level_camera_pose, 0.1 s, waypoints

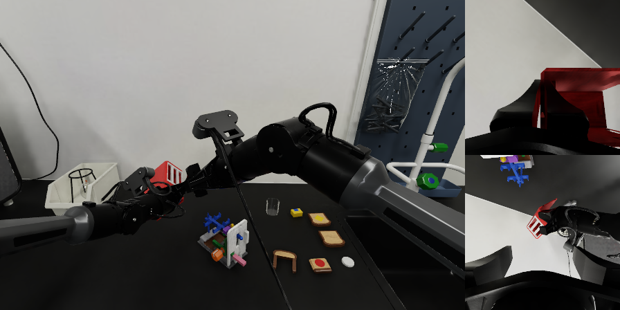R -44 215 398, -51 56 65, -78 3 -63, 85. L -155 353 540, 24 29 93, -77 64 0, 4. Camera 531, 0 39 92, 100 0 0
R489554350449556565422503437085 L461588385524529593423564500004

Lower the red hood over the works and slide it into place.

R489554349449556565423503436086 L464587381523516596445583499000
